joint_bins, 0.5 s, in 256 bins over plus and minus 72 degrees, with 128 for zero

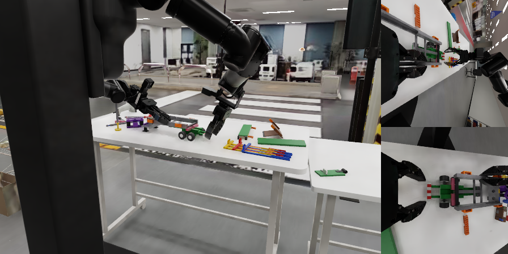R joints -37 -50 59 -83 -5 22 55, 438 -246 29, 4 40 -92, 99 -14 -1, 67. L joints -32 21 -46 -58 9 -11 -65, 419 -24 79, -11 -88 -47, -99 13 0, 12. Camera -728 -628 412, 89 37 -27, 39 -92 0

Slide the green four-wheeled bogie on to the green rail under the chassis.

128 128 128 130 128 126 129 49 128 128 128 128 128 128 128 0
